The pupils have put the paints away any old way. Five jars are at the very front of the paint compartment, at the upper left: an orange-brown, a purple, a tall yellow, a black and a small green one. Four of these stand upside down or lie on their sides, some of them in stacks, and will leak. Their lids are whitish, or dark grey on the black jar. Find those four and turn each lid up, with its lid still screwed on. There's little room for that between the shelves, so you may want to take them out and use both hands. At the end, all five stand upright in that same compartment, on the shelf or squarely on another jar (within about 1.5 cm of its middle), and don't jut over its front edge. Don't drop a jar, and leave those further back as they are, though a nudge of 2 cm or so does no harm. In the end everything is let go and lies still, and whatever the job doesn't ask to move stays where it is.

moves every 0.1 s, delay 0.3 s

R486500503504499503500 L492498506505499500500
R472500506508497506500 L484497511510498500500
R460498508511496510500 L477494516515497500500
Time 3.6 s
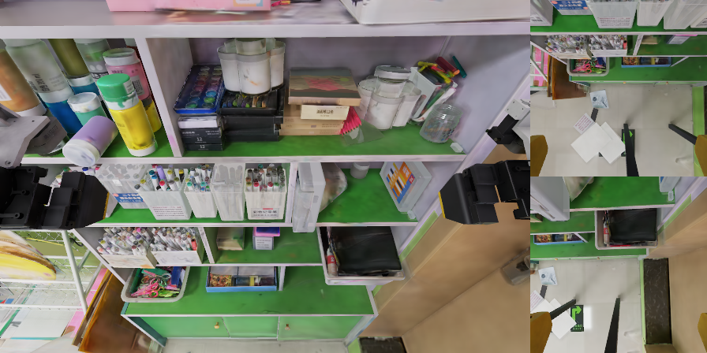C544 R575567300502589546600500495094 L430565301501587549600499499094

R454493506513496514500 L477491514518499500500
R460493504511497514500 L483489511516501501500
R459494503510497516500 L484490511516501501500
R457495505509496517500 L482489515518501501500
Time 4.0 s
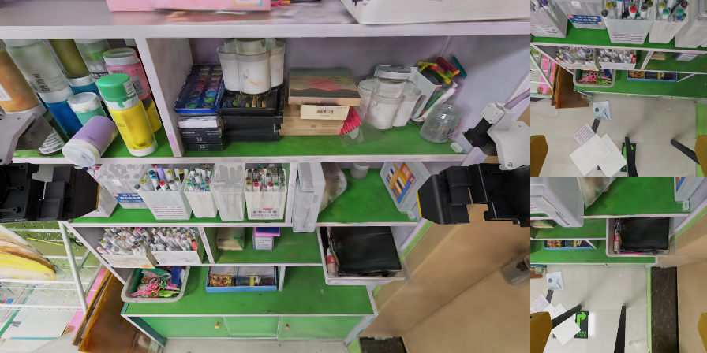C544 R567569303496585552600505499094 L423566307497581558600499506094

R462495503507497516500 L484491512516501501500
R461495503506496517500 L484491512516501501500
R457494504507495519500 L481488515518501501500
R464494501505495516500 L486489511515501501500
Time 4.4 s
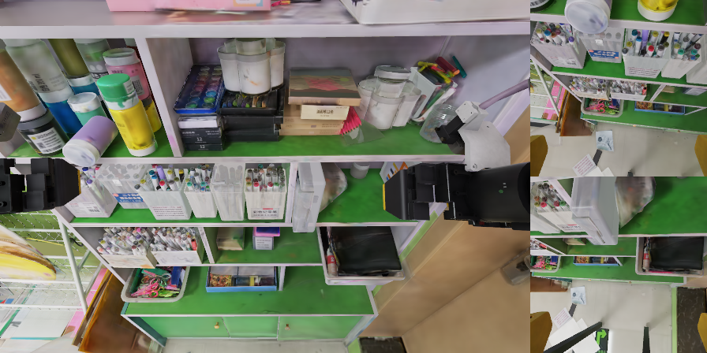C544 R553570306481577561598520506094 L413564313493568573599499511094

R463494500503494518500 L485491511516501501500
R460492502503493520500 L481489515519500501500
R466493500502494516500 L485490510514500500500
R464494499500493517500 L485492511514500499500
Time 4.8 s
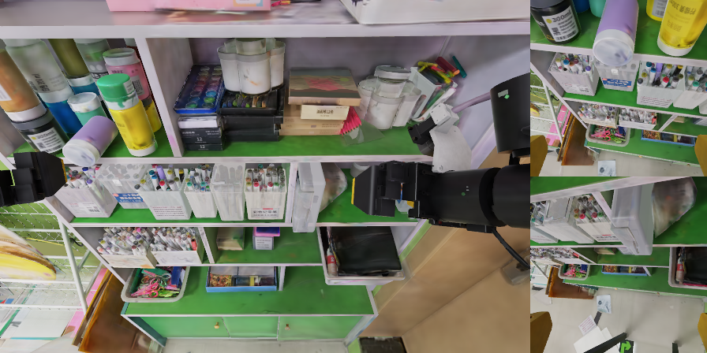C544 R542570309467569564593534512094 L406563319489554584599501513094

R461493502501492519500 L479490517519499501500
R461495502500491519500 L472493520521498501500
R465499500497492517500 L470500521519497498500
R477499498496494512500 L468502522518497498500
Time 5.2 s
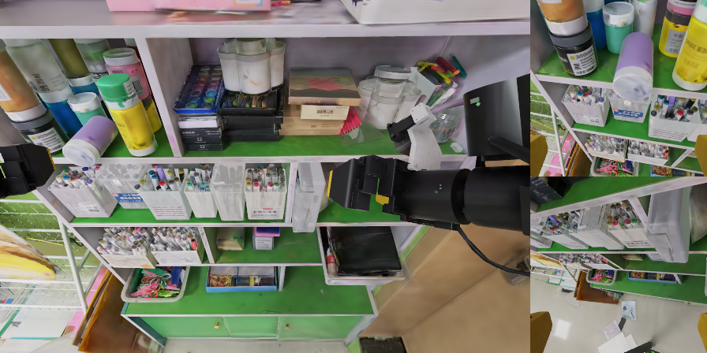C544 R531569312452559564585548520094 L397558325484532593599503516094

R486498497497496508500 L468501521518497498500
R492497497499498505500 L479503513511499497500
R494497498500498503500 L484505514508500497500
R495497498 L485499516509500499500
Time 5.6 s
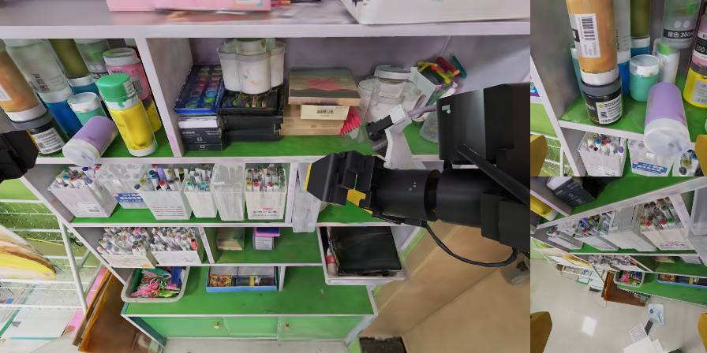C544 R524569312442554560578559522094 L387555332479510597598503521094

R496495499 L484498518509499500500
R497496499 L485500516506499499500
R498496500 L490495510505499500500
R499497500 L494488509504499501500
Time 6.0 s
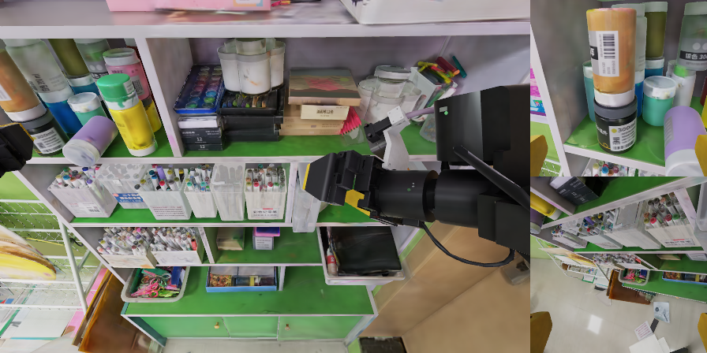C544 R523569312440554559576561522094 L381556338477498597597501523094

R499498500 L495484510504499502500
R500498500 L494482511504499502500
R500498500 L495481511504499502500
L497480511505500502500
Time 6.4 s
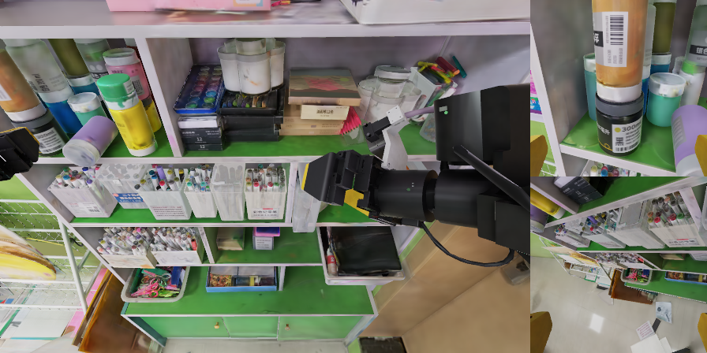C544 R522569312439553559575562523094 L378561341477498597597498523094

L498480512505500503500
L498482512504500502500
L499482510504500503500
L500480507504500503500
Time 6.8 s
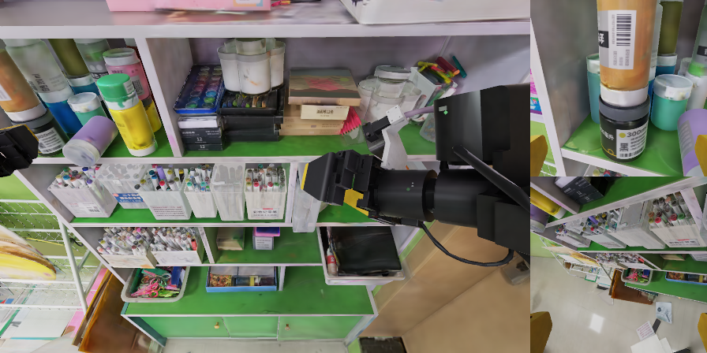C544 R522569312438553559575562523094 L376561344476497597597497524094

L500481505504500503500
L501481505504500503500
L501482504504500502500
L501482504504500502500
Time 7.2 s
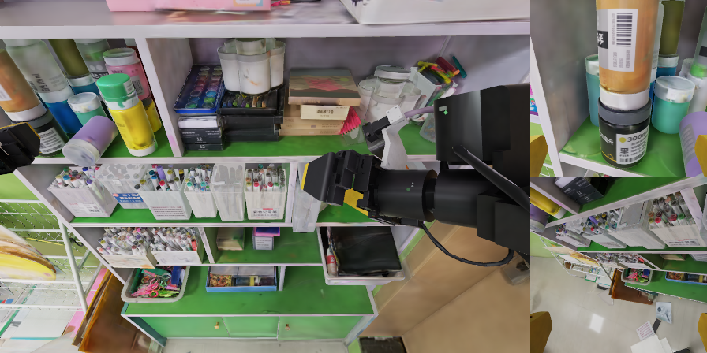C544 R522569312438553559575562523094 L376561345476497597597497524094

L500485503503500502500
L500491502
L500496501
hold
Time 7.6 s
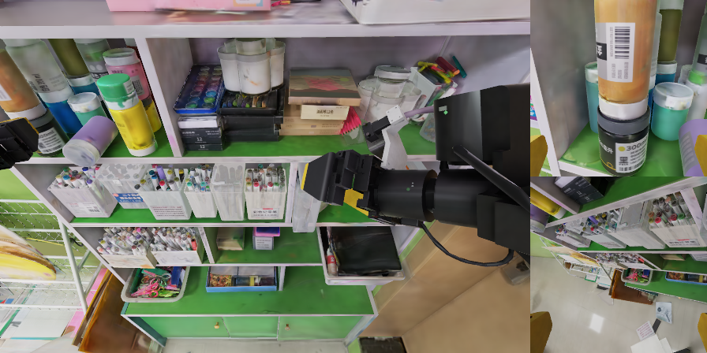C544 R522569312438553559575562523094 L376558346476495597597498524094

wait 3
L497496514
L493494529
L494497525
L493501527
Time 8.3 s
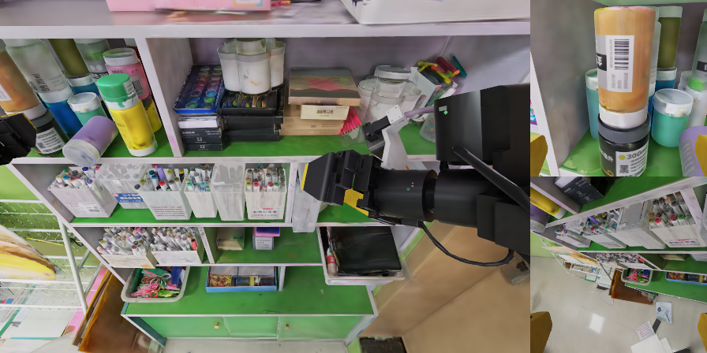C544 R522569312438553559575562523094 L375555347476493597597499524094

L490498530
L492496527
L492501526
L491502526
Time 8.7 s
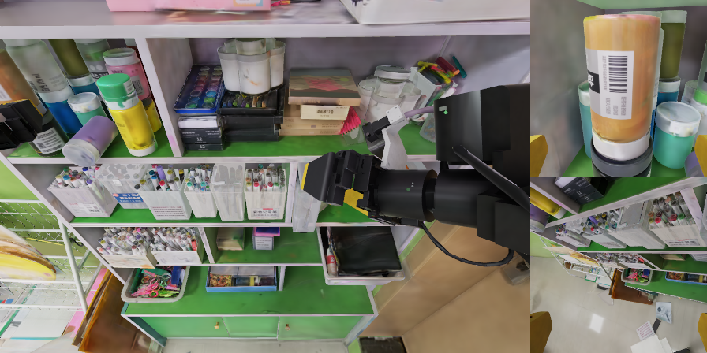C544 R522569312438553559575562523094 L373553358477493597597499523094

L490503529
L490505530
L493506519
L496505509
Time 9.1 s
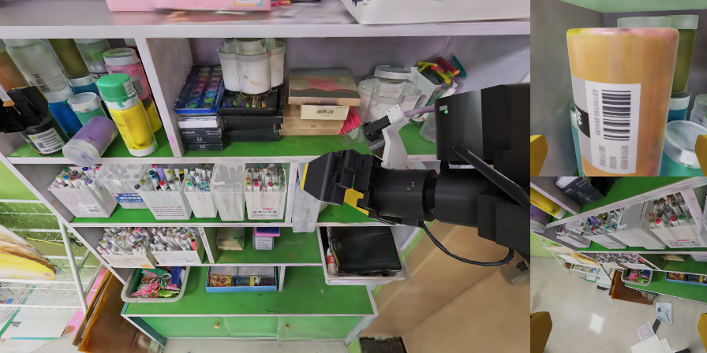C544 R522569312438553559575562524094 L371552367477492597597499523094

L498503501499499500460
L499501500499499500460
L499503500499499500477
L498503500499499500489
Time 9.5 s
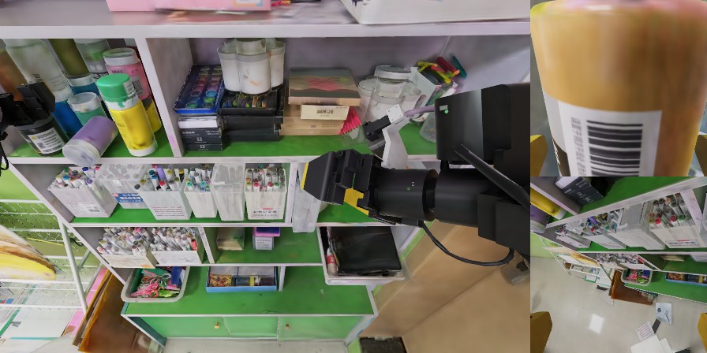C544 R522569312439553559575561524094 L370553373477493597597498523074

L498503500499499500489
L499503500499499500489
L499497500
L499491500
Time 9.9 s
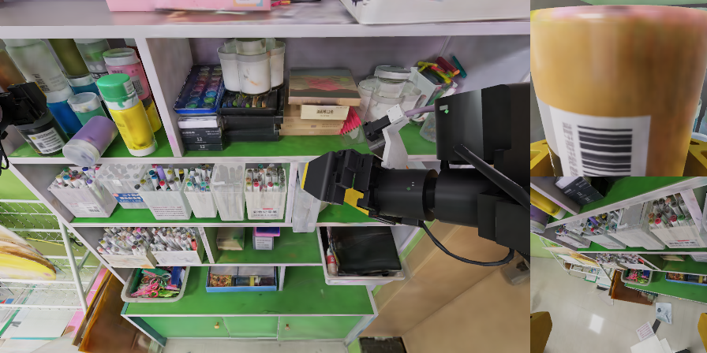C544 R522569312439553559575561524094 L370553373476493597597498523062

R493500502500498503500 L500487495
R486499503499497506500 L502483490
R474499504497494511500 L506483475
R465503505493490515500 L510483461
R471510504491491513500 L512485463
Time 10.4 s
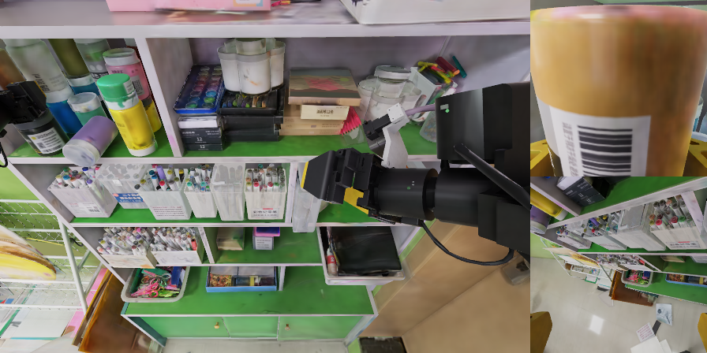C544 R521567313438550560574562526094 L369553373476495597597498524062

R469513502488490514500 L511485459502501502490
R465510502488489515500 L512484454503501503490
R470514500487490513500 L511484458503502503490
R471516500485490512500 L518486460502504505490
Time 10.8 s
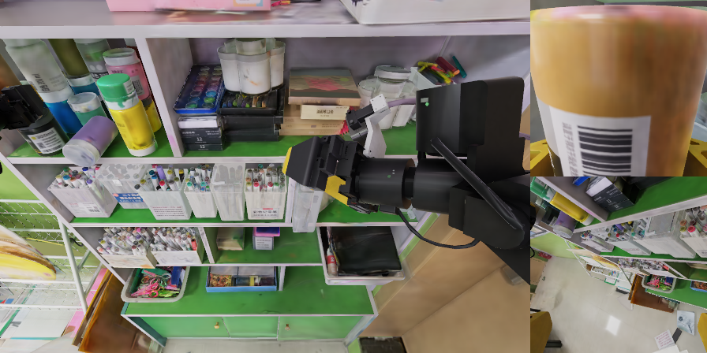C544 R514564315428542556565570530094 L372553367475497597597497525062

R470513501486489513500 L527488461501506508490
R471513501487489512500 L531489462501507509490
R471513501485488511500 L538489468501509514490
R470510500485488511500 L544484471502511518490
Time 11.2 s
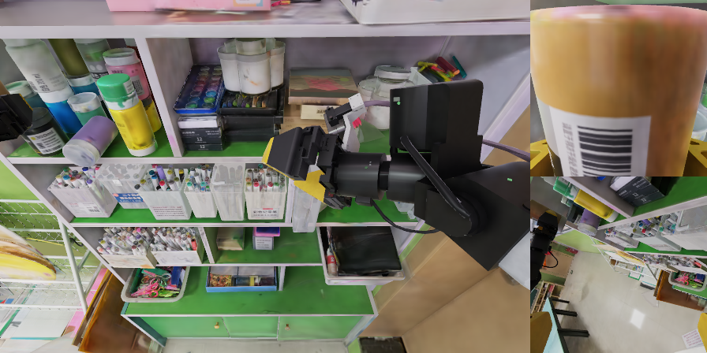C544 R505563317419534547551580532094 L374553356474498597597497526062

R471507501487488511500 L546480473503512520490
R471505501487488511500 L549479474503513522490
R471505501486487511500 L554481476504514523490
R472506500485487510500 L553484477504514522490
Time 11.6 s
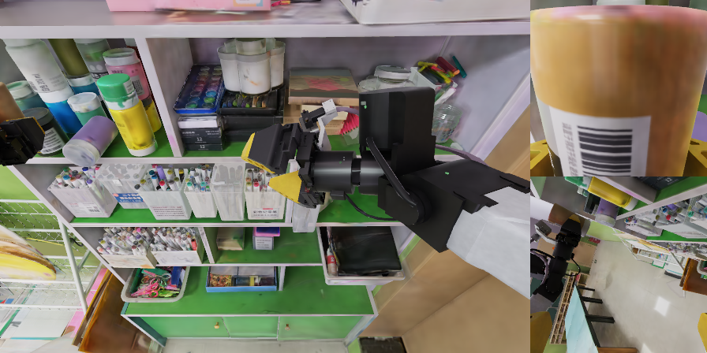C544 R495565319410526534537589528094 L382560348481503598598506519062

R472507500484487510500 L553486477504514522490
R472506500484487510500 L552488476504514522490
R474507500484487508500 L549488477504514521490
R474509500483487507500 L550489477505514521490
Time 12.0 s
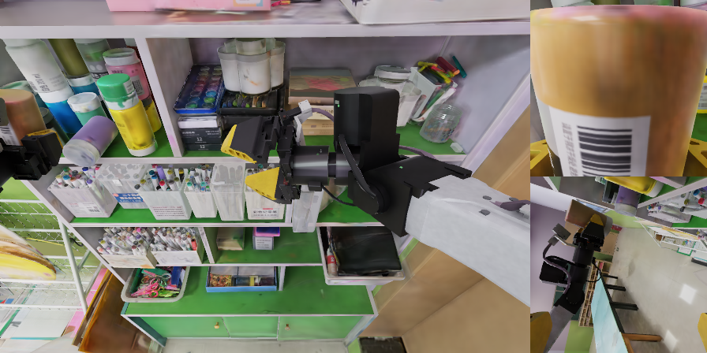C544 R486564321404517523523594524094 L395562343491503600597522508062

R474508501483486507500 L551491477505514521490
R475508501484487506500 L549493477505514520490
R473510500483487505500 L548493477506514520490
R472511500484488504500 L545494478506513519490
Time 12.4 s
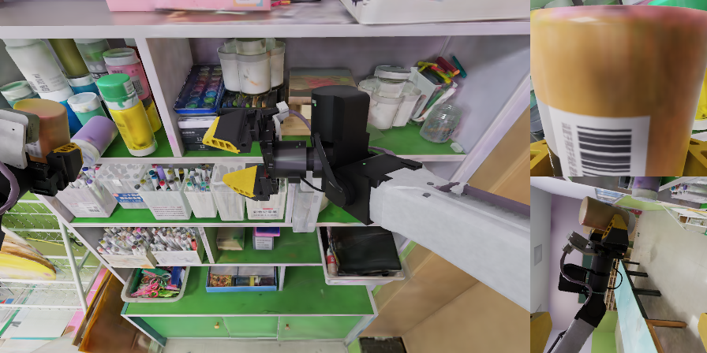C544 R479562323401510512512598517094 L406563339501504600593536498062

R472511499485488503500 L542495479506512518490
R478513500486491502500 L534494482505510515490
R483513499489494500500 L529494483505509513490
R485513500492496499500 L525493484506508511490
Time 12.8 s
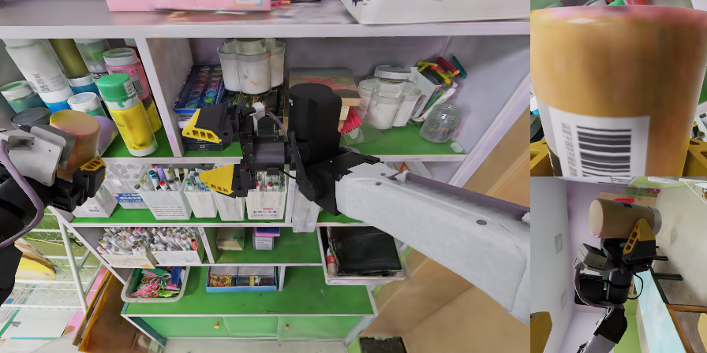C544 R470561324400503500503600508094 L419565335512504599586550488062

R486512500495497499500 L524493485506508509490
R488513501496498499500 L522492486506508508490
R489514502496499498500 L520491486506507507490
R490514503497499498500 L519491486506507507490
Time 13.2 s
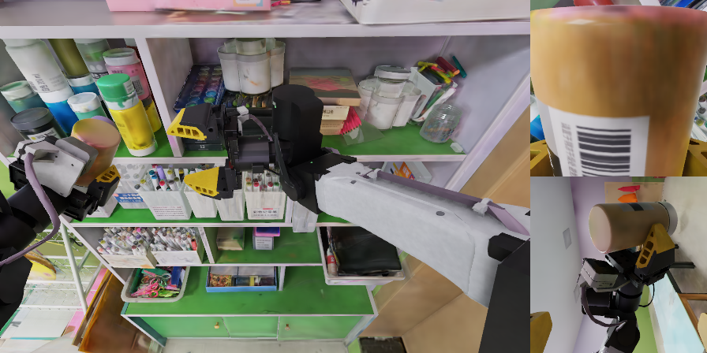C544 R465561323400500495500600501094 L425567332517506598579558483062

R490514504497499498500 L519490486506507506490
R489515505497500498500 L519491487505507506490
R491517505497500498500 L517491488505506505490
R493517505497501498500 L514491488510506527490
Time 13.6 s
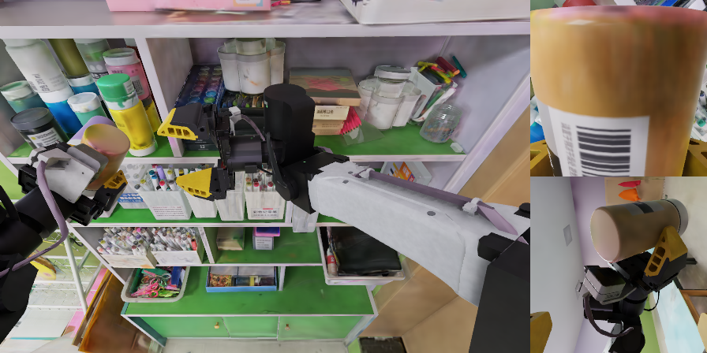C544 R462560322400500492500600500094 L429568331520506598575563480062

R495516506497501498500 L512490489515505549490
R496515506497501498500 L511490489519505567490
R496515506497500498500 L511490490521505576490
R496515505497500499500 L509491490517505557490
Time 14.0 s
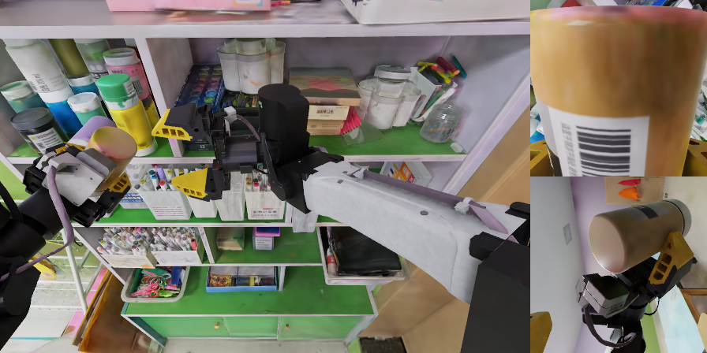C544 R461561322400500492500600500094 L431568330522506597567572480062

R497514504 L508491490512504536490
R498509502 L508491490508504518490
R499505500 L508491490506504509490
R500504500 L508491490505504505490
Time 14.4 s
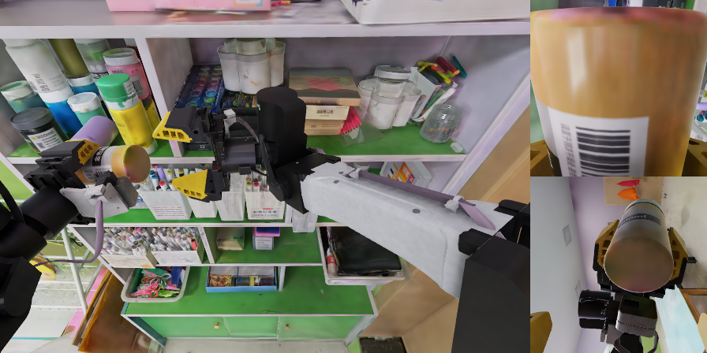C544 R460563323400500492500600498094 L432568330522507597509599491062

R500504500 L508491490505504503490
R500504500 L507492492504503502490
R500504500 L505494495503502501490
R500504500 L502497498
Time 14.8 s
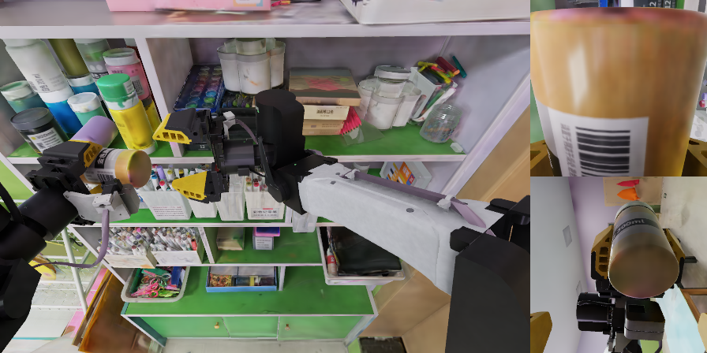C544 R460563323400500492500600498094 L433567329524506597502600494062

R501504500
R501504500
R501503500
R500502500
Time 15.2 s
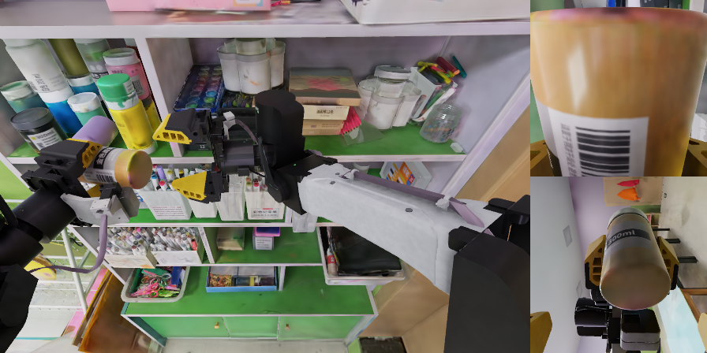C544 R459564323400500492500600498094 L434566327525503597500600496062

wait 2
R488503499
R476504498
R477502498
R477493500
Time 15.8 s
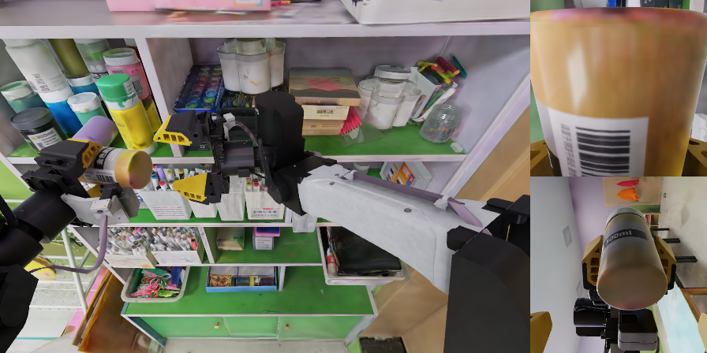C544 R459565323400501492501600497094 L434566327526503597500600497062

R480483503504502502500
R480481503504502502500
R483483501504502502500
R486485502504501502500
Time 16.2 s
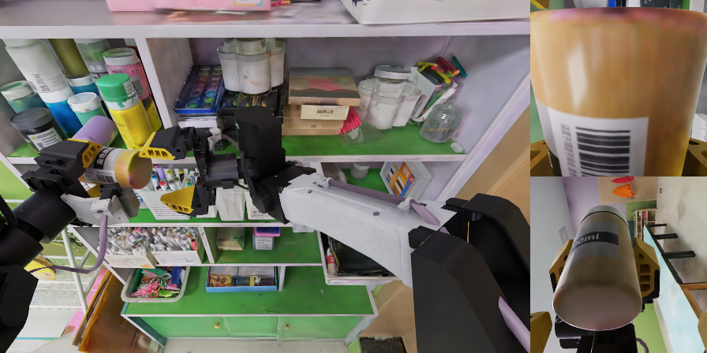C544 R452570322400503491503600494094 L434566327526503597500600497062

R488485503504501502500
R489485503504501503500
R489484501504501503500
R489484501504501503500
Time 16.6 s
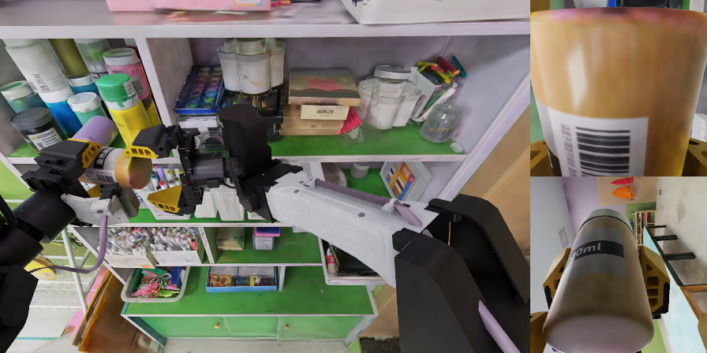C544 R447570322400503491504600494094 L434566327526503597500600497062

R489483501504501503500
R491483501504501502500
R494484502504501502500
R497483502504501503500
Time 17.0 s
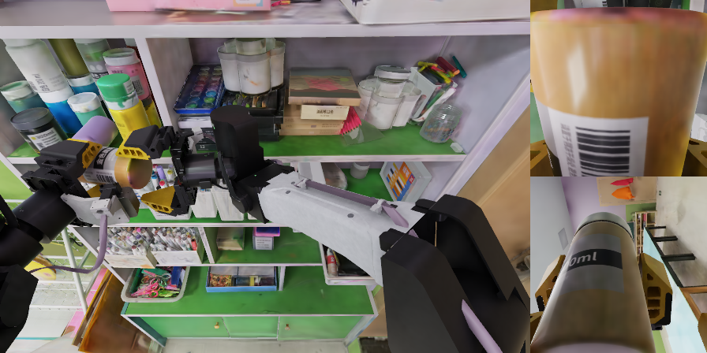C544 R444570322400503492504600494094 L434566327526503597501600497062

R498484502504500503460
R498484502504500503460
R499490501502500501478 L499497500
R499493501501500501488 L499495500
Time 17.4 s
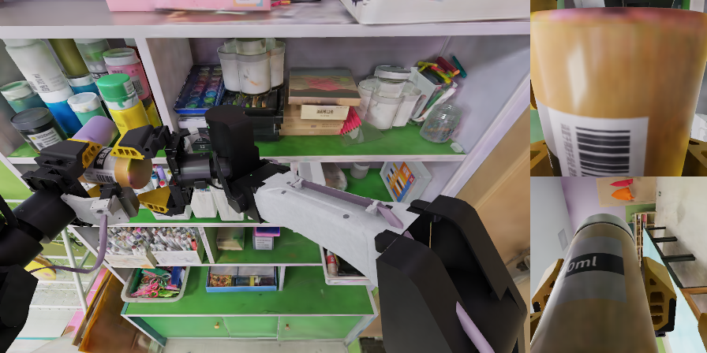C544 R442569322400503492503600495083 L434566327526504597501600496062

R499494501501500501489 L499495500
R499494501501500501489 L499495500
R500494500 L500496500
R500495500 L500496500
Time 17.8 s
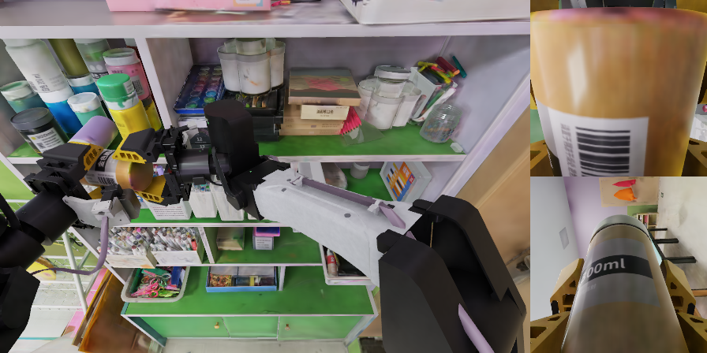C544 R442568322400502492502600496062 L434567327525504597501600495062

R500495500 L500496500
R500495500 L501496500
R500495500 L501496500
R500496500 L501497500
R500497500 L501498500
R500498500
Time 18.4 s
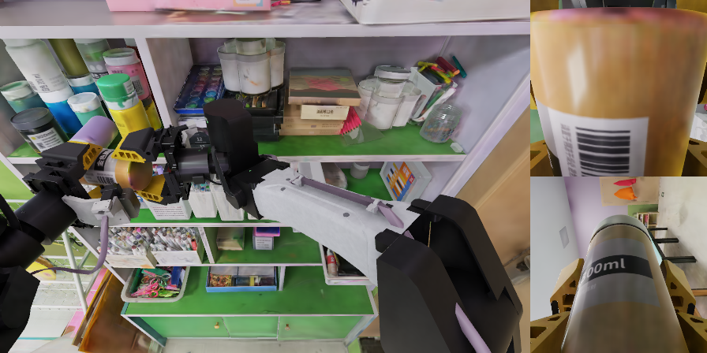C544 R442567322400502492502600497062 L434567327525504597501600496062

R500498500
R500498500
R500498500
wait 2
L500500500500501500533
L500500500500501500533
R501498499 L500503500499500500520
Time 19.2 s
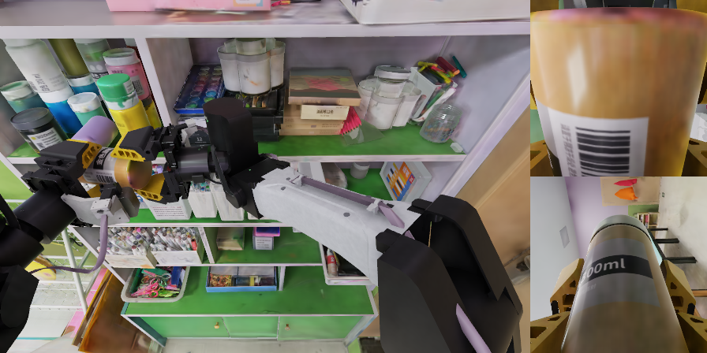C544 R442567322400502492502600497062 L434566327525503597501600496062

R501497498 L499512501497499499500
R502497498 L498512501497499499500
R502497498 L498512501497499499500
R501497498 L495511487497499499500
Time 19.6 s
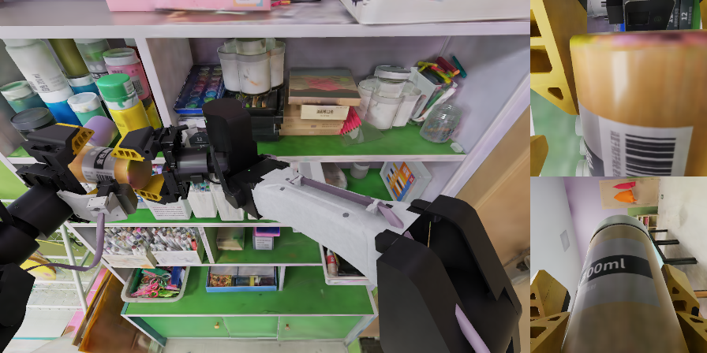C544 R441567323400502494502600495062 L434563327527500596500600500094

R501497498 L492511472497499499500
R501497499 L489511460497499499500
R501498499 L494510470
R501498499 L496513471497502499500
R501498499 L494517468496503498500
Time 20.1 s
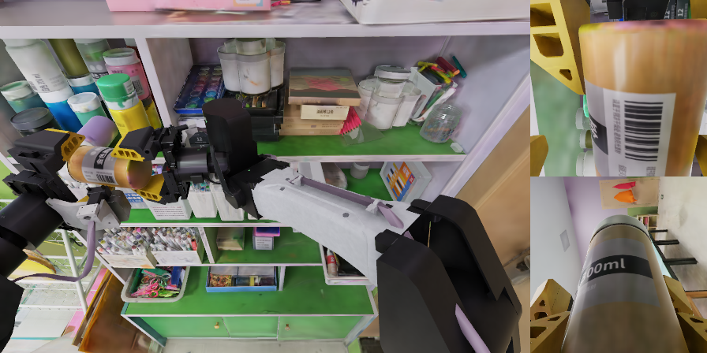C544 R441567323400502494502600496062 L431562320524500597500600500094

R501499499 L493516462496502498500
R501499499 L499513474492504475500
L504513488487505452500
L504516498482505432500
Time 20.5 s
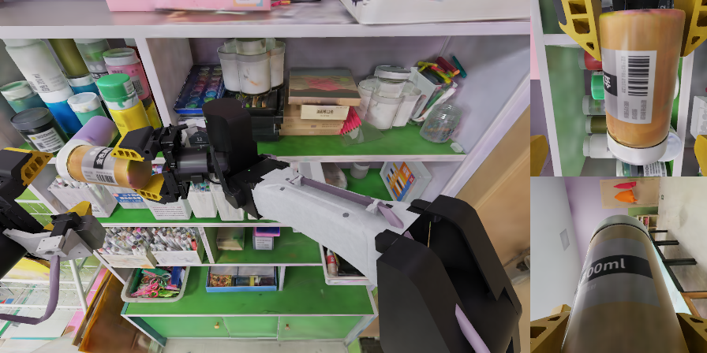C544 R441567323400502493502600497062 L428562310522500597500600500094

L500517501478503422500
L498517501477502417500
L497516501476501415500
L498516507479500429500
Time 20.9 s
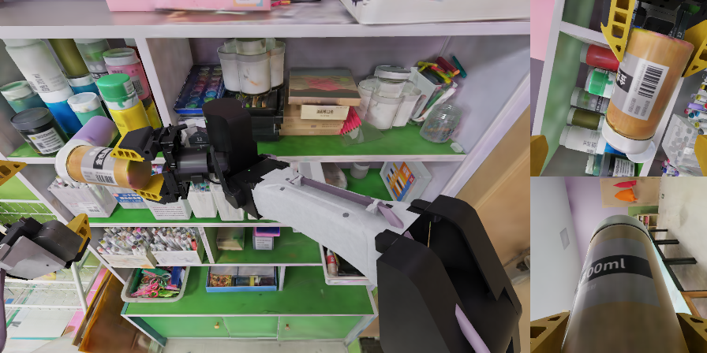C544 R441567322400502493502600497062 L429560305526498597537593492094

L499515513483500443500
L499515518486499455500
L499513521488498462500
L497511515485497451500
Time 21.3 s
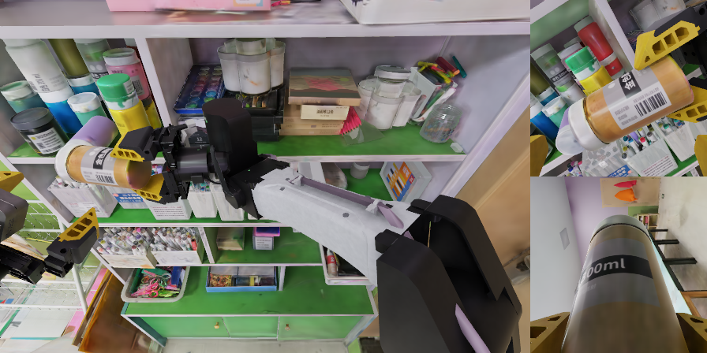C544 R441567322400502493502600497062 L429561305528498596587543476094

L494508509482497439500
L494506505480497428500
L495505504479497423500
L495505504478498420500
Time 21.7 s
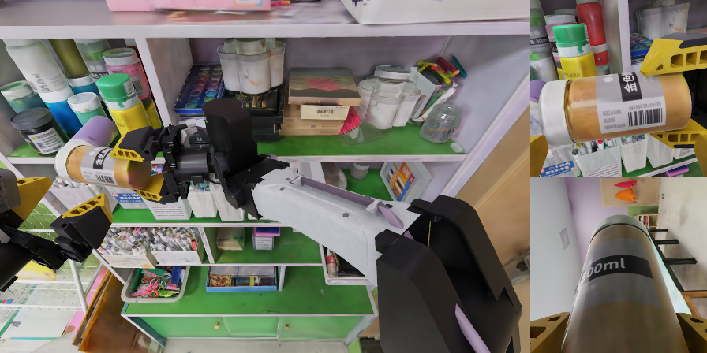C544 R441567322400502493502600497062 L430564310529500596596499471094

L496505504478498419500
L496505503478498419500
L496504503478498419500
L497505507486493441500
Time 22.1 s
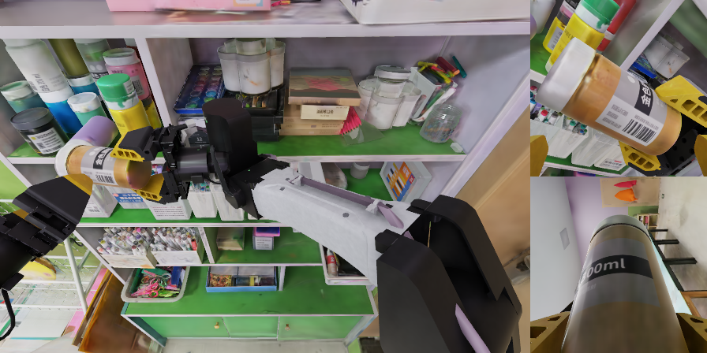C544 R441567322400502493502600497062 L430565311527500596563424482094

L498505510492488463500
L498506514496483481500
L494508515497478491500
L489511521497478495500
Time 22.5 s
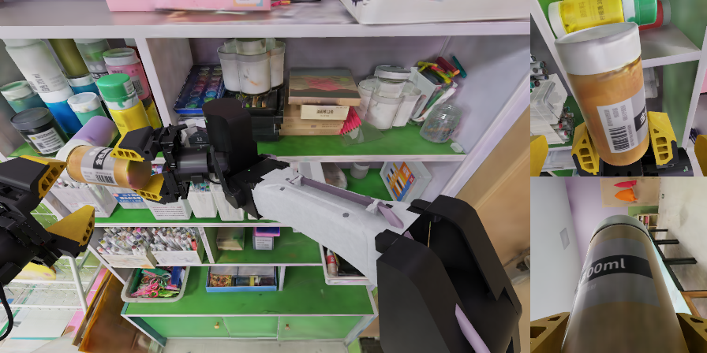C544 R441567322400502493502600497062 L431565311526500597511401497094

L484513524497480497500
L483512525497483498500
L486511519497487498500
L489505516499491499500
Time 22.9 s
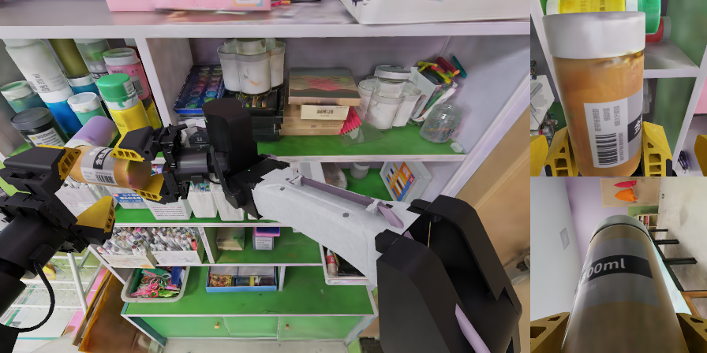C544 R441567322400502493502600497062 L435564316515498599502400498094

L491497513501493500500
L494498513500495500500
L495497512500496500500
L496495512501497500500
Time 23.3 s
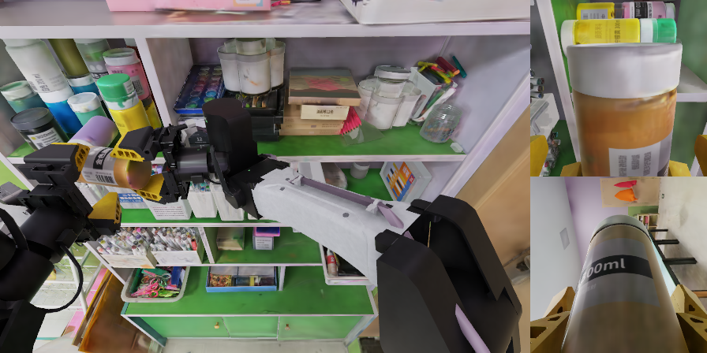C544 R441567322400502493502600497062 L432568322505502600500400502094

L496495512
L497496512
L498496509
L498496506
